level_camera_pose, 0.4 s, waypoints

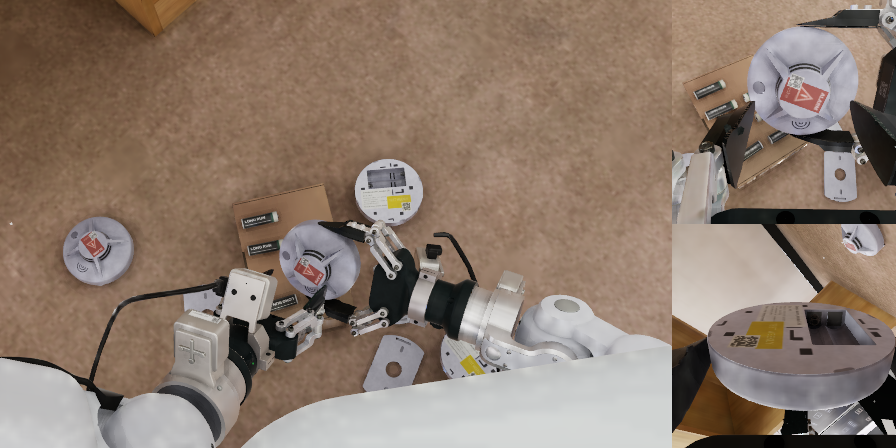R -27 974 262, -92 18 36, -13 71 -69, 97. L -44 933 223, 37 69 63, 92 -17 -35, 65. Camera 1192, 0 95 30, 100 0 0
R493744315408518536487571431097 L489733306537569563592483465065

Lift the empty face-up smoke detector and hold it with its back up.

R493744315408518536509597477056 L488719303537569563592483465065
